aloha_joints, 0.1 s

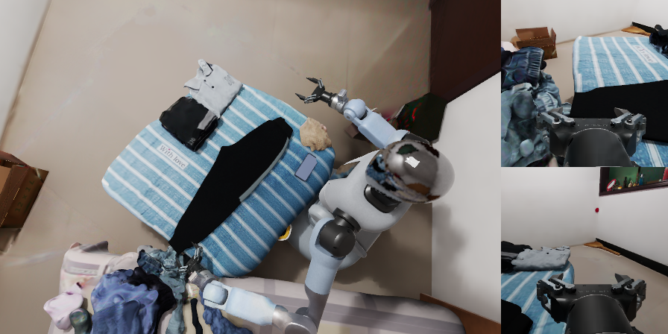R joints -83 66 44 117 26 -20 -7, 506 -318 161, 96 12 -25, 13 -99 0, 103. L joints 105 -35 -68 -82 -52 17 28, 383 666 66, 79 1 -62, 2 -100 1, 103. Camera 238 373 1414, 13 -16 -98, -74 -67 1
[1.837, -0.612, -1.185, -1.435, -0.905, 0.304, 0.482, 0.99, -1.451, 1.157, 0.760, 2.047, 0.446, -0.342, -0.127, 1.00]

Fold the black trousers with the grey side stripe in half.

[1.751, -0.583, -1.093, -1.391, -0.912, 0.297, 0.446, 1.00, -1.451, 1.157, 0.760, 2.047, 0.446, -0.342, -0.127, 1.00]
